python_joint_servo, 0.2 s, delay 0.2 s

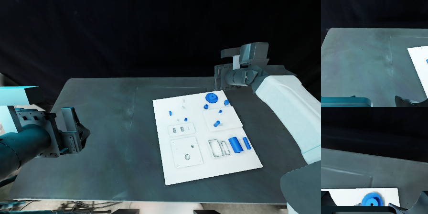R joints 0 138 126 -34 -5 -7, 605 -242 102, 69 9 -71, 15 -99 2, 50. L joints 1 72 72 -41 -1 0, 338 258 232, 75 2 -67, 2 -100 -1, 74. Camera 232 14 552, 51 3 -86, 1 -100 -2
right.servo_j([-0.007, 2.403, 2.206, -0.602, -0.092, -0.123])
right.gripper.move(0.050)
left.servo_j([0.013, 1.260, 1.252, -0.719, -0.009, 0.000])
left.gripper.move(0.074)

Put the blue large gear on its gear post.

right.servo_j([-0.007, 2.438, 2.158, -0.594, -0.103, -0.126])
